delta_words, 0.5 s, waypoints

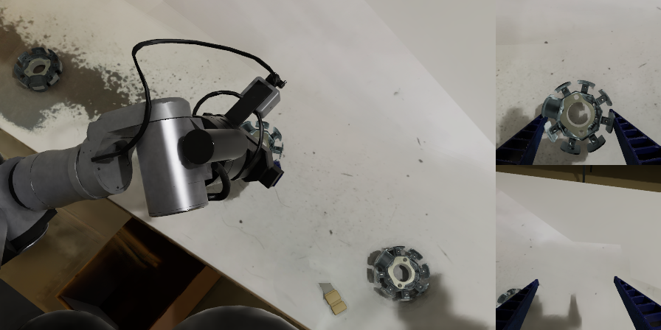R 438 540 73, 22 61 76, 96 0 -28, 103. L 14 701 312, 39 81 43, 75 0 -66, 83. Camera 771, 0 93 37, 100 0 0

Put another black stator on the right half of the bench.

L right 109 down 11 near 95 cw 27 close 41
